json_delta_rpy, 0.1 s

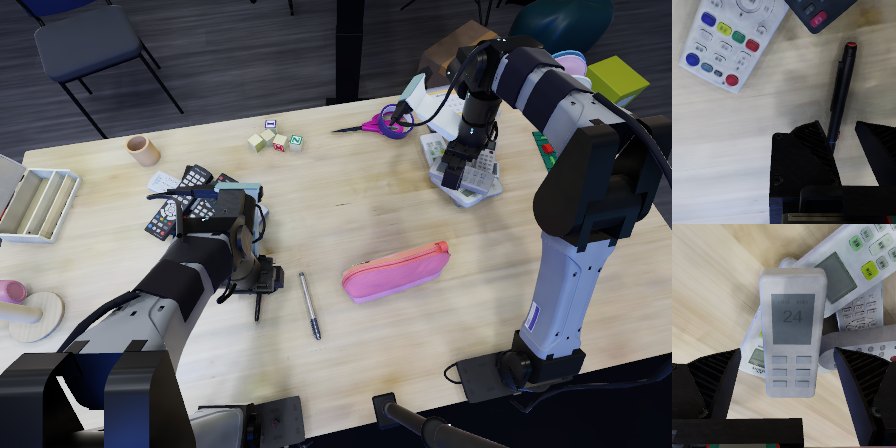R 406 -272 76, -11 -11 -99, 76 -65 -1, 86. L 246 202 20, -1 0 -100, -18 -98 0, 37. Camera 71 74 661, 40 -8 -91, -19 -98 0

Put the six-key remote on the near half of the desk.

{"right": {"grip": 0.88}, "left": {"grip": 0.37}}
